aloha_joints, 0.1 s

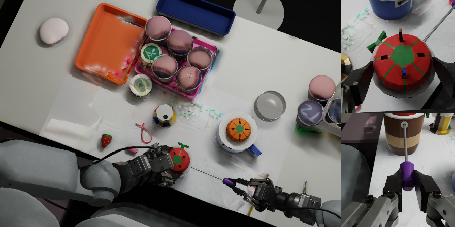R joints -69 55 7 70 5 28 -64, 247 -102 88, 2 87 -48, 100 -2 0, 18. L joints 41 -35 63 -110 -46 9 -27, 246 66 109, 42 -45 -79, -73 -69 0, 72. Camera 141 41 1317, 19 7 -98, 36 -93 0
[0.719, -0.602, 1.105, -1.918, -0.796, 0.165, -0.464, 0.72, -1.199, 0.959, 0.121, 1.225, 0.087, 0.485, -1.123, 0.18]

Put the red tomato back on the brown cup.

[0.719, -0.603, 1.106, -1.914, -0.800, 0.169, -0.460, 0.31, -1.199, 0.998, 0.099, 1.260, 0.050, 0.441, -1.088, 0.00]
